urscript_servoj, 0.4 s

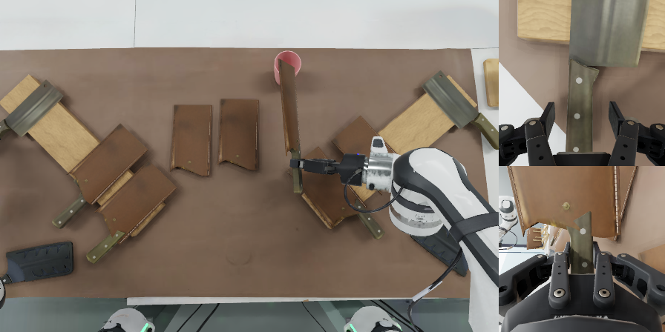R joints -6 1 15 -132 84 123 -51, 526 -129 161, 17 89 -42, 15 -44 -88, 32. L joints 12 39 22 -78 -25 114 82, 636 782 55, 9 -10 -99, -63 -78 2, 63. Camera 436 -8 860, 12 0 -99, -1 -100 0
servoj([-0.1000, 0.0200, 0.2608, -2.3121, 1.4737, 2.1383, -0.8823]) # right
rq_move(163) # right
servoj([0.2155, 0.6839, 0.3780, -1.3532, -0.4302, 1.9925, 1.4344]) # left
rq_move(72) # left

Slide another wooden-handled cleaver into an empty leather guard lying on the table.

servoj([-0.1663, 0.0195, 0.1760, -2.2854, 1.2967, 2.0004, -0.8341]) # right
rq_move(254) # right
servoj([0.2119, 0.7043, 0.3739, -1.3663, -0.4388, 2.0385, 1.4383]) # left
